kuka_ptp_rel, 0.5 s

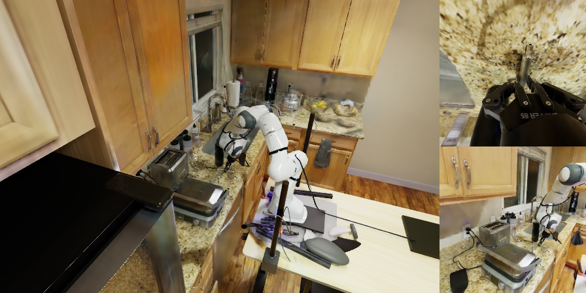R joints -30 40 -2 -120 78 163 -117, 476 -322 16, 36 7 -93, -18 98 0, 20. Camera -59 1104 1226, 32 -78 -55, -93 -38 0

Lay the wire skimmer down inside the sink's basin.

PTP_REL {A1 3.19, A2 -14.56, A3 -5.33, A4 -9.40, A5 -10.07, A6 -4.17, A7 10.41}
GRIP(0.6)
